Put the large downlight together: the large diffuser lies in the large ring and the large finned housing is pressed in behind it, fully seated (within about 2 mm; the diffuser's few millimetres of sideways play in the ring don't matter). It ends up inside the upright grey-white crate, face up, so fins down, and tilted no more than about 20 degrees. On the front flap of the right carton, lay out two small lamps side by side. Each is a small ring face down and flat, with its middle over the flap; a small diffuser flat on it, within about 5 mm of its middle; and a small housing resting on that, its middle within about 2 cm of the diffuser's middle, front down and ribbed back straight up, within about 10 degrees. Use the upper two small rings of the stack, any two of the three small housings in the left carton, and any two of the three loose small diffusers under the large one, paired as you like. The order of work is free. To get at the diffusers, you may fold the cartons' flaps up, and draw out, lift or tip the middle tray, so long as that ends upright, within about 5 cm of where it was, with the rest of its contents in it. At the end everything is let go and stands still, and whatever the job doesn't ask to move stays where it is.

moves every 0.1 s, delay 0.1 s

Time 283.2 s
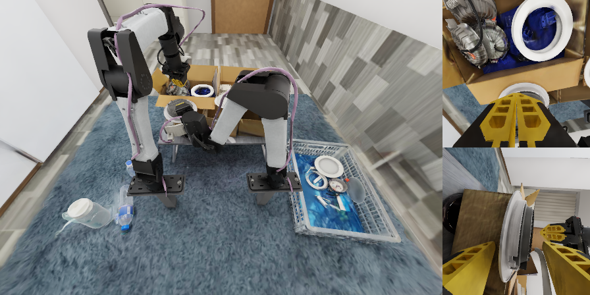C552 R457606379453511588488401506072 L454591407504599516596501472000

L490497506504499498540
L483496515510499497540
L477495520514498496521
L479494518515499496513
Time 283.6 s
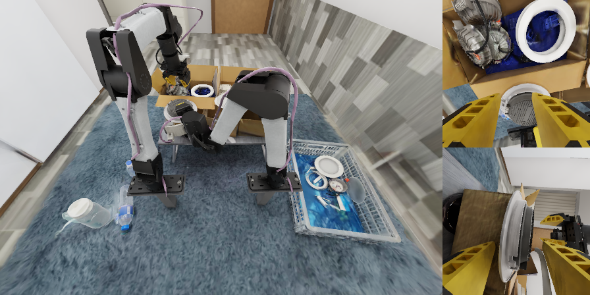C552 R457606379453511588488401506072 L451591408503598518597501474052

L484487518516500495500
L490483517517502495500
L491484516516502495500
L491487513513502496500
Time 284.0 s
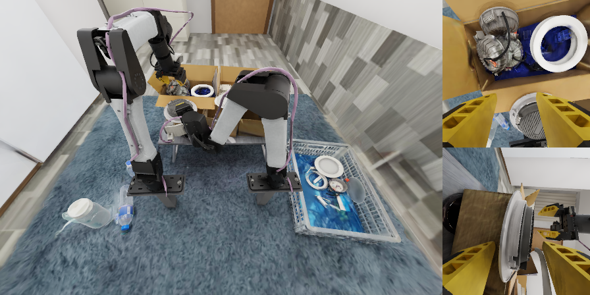C552 R457606379453511588488401506072 L445592413505596528597501478059

L493488511512502496500
L494488509511502497500
L497489505509502497500
L497487505509502497500
